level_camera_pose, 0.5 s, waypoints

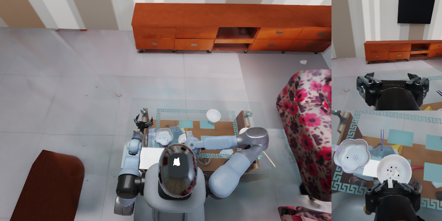R 159 1319 426, -5 95 30, 99 1 15, 14. L -144 1238 639, 18 28 94, 98 0 -19, 103. Camera 1384, 1 88 48, 100 -1 0
R540830357495595530599501515014 L464809410518528594598500481103

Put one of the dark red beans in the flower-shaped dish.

R540841359496595529599500515014
